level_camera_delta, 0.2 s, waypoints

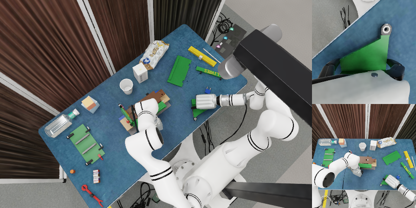R 260 1183 393, 0 100 0, -100 0 -5, 94, tips -8 46 130, -8 156 136, -15 88 81, -33 87 76, -52 92 73. L -50 1109 316, -36 57 73, 31 82 -49, 7, tips -7 83 134, -5 116 141, 6 89 89, 23 90 84, 42 97 82. Camera 1201, 0 94 33, 100 0 0

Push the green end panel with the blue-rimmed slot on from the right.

R499484501500500500455t500499500i500500500 L500500500500500500493t500499500i500500500m500500500
